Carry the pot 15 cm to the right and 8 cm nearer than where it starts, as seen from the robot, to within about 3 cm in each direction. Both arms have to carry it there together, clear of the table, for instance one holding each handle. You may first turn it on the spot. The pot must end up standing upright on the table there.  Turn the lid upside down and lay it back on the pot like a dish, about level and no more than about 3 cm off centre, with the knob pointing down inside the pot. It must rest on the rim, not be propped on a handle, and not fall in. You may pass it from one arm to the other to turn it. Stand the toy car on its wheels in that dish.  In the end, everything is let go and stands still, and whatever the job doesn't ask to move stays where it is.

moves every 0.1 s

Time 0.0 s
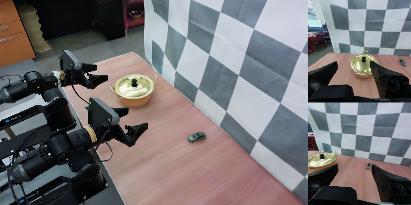C542 R488617367574519564566494425090 L451619427580520557559495419090

R501490502499499502460 L500498500498500503460
R501480504498499503460 L500497500496500506460
R507466513493496508460 L502497499486499509460
R512456522488493512475 L504498498478499510475
R520459539484488517487 L506502496469496508488
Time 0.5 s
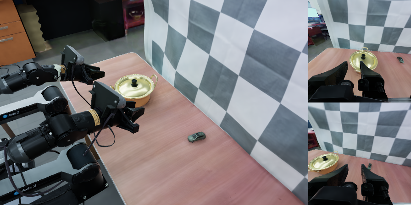C542 R490608371569533565570495428035 L452618426576536553560490421034

R525466551480484519500 L506505494464493506500
R528485562479481520500 L506507493462489505500
R528499568480479520500 L506507493462486505500
R525515569481478519500 L506508494464482505500
R522524569482478518500 L506508494466479506500
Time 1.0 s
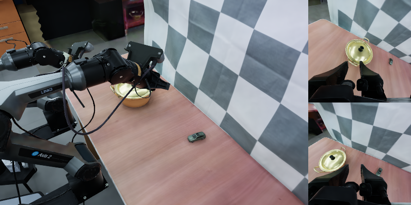C542 R502605396537568564586500450033 L454621423566565538573460444033

R516534567484478517500 L505508496469475508500
R512541565486478517500 L503507498472473509500
R506545559488479515500 L503507498475471510500
R502548554489480514500 L503507497477470511500
R498539540492485511500 L503507497480468511500
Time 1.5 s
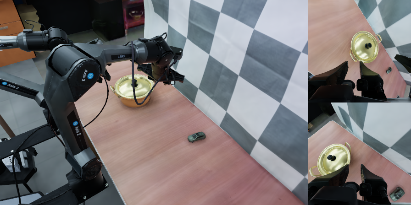C542 R507624419503585553595514473033 L456624422543585529590457492033

R496529529495488508500 L502506498483466511500
R496514516498493505500 L502506498487466511500
R498504510500496502500 L502505499490467511500
R498499505 L502503499494474509500
R498498504 L501502500497480507500
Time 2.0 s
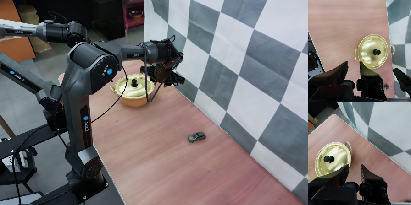C542 R506629424494586550596518479033 L457626421521594527589470534033

R498498504 L501501500499489504500
R498498504 L500501501500494503500
R499499503 L500500501500498502500
hold
hold
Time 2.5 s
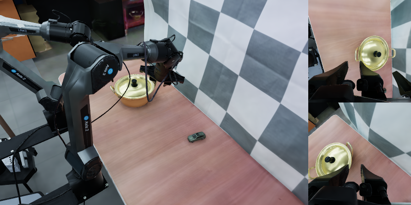C542 R506629425494586551596519480033 L457626421517595528586472543033

hold
hold
hold
L500508503
L501515505
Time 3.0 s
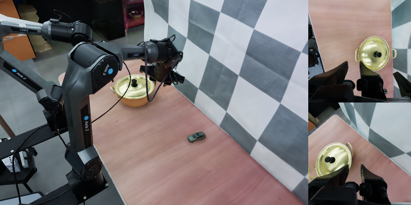C542 R506629425494586551596519480033 L457627422516595528586473543033

L501522507
L501524508
L502521507
L502518506500502500500
L501513504
